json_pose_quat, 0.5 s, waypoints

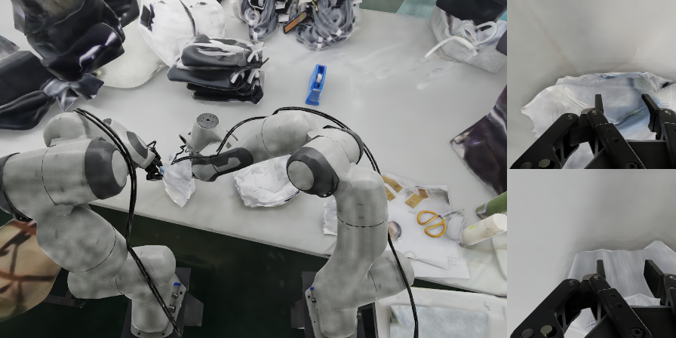R 448 226 77, 0 27 -96, -100 -3 -1, 45. L 435 359 76, 7 -28 -96, 99 16 2, 44. Camera -129 -22 1104, 50 1 -87, 3 -100 1
{"right": {"position": [0.448, 0.226, 0.077], "rotation": [0.101, -0.712, 0.689, 0.095], "gripper": 0.045}, "left": {"position": [0.435, 0.359, 0.076], "rotation": [0.116, 0.644, 0.751, -0.085], "gripper": 0.044}}

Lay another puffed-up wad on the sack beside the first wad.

{"right": {"position": [0.441, 0.219, 0.185], "rotation": [0.102, -0.714, 0.684, 0.108], "gripper": 0.043}, "left": {"position": [0.431, 0.291, 0.184], "rotation": [0.111, 0.648, 0.747, -0.100]}}
